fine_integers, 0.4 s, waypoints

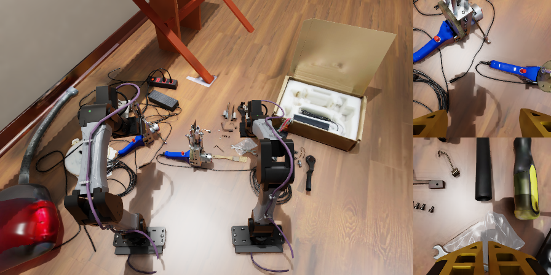R 444 -233 91, 45 1 -89, -2 -100 -2, 0. L 320 232 292, 43 -13 -90, 4 -99 16, 53. Camera -180 -48 981, 56 1 -83, -1 -100 -2
44364,-23335,9101,-30398,378,-7248,0,32009,23241,29217,29189,1168,6491,5327

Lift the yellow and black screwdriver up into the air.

46953,-26851,9771,-29796,646,-7365,5190,31714,23319,29323,29271,1217,6457,5186
